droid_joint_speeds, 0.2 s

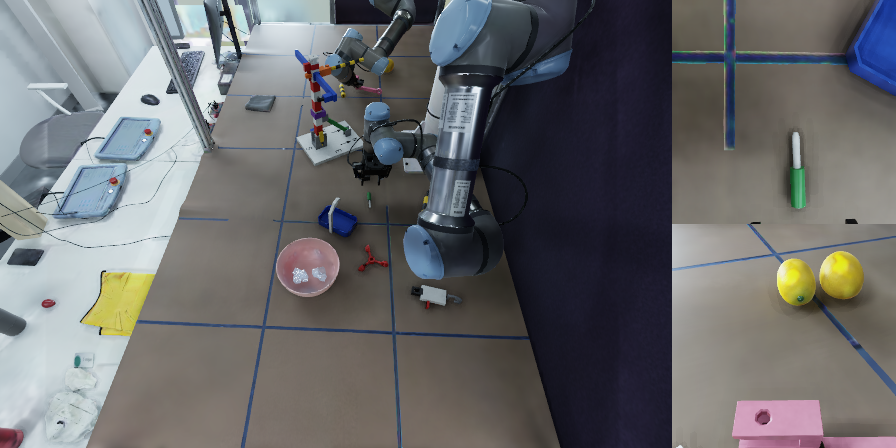R joints 32 -69 101 -130 108 162, 329 -442 41, -33 -62 -71, -91 41 6, 12. L joints -21 -99 -121 -94 -104 -167, 275 262 85, 0 0 -100, 100 4 0, 57. Camera 360 1117 1016, 3 -58 -82, -100 -4 -2

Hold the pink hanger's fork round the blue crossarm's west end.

[-0.02, -0.01, 0.00, 0.04, -0.03, 0.04, 1.00, 0.00, 0.00, 0.00, 0.00, 0.00, 0.00, 0.35]
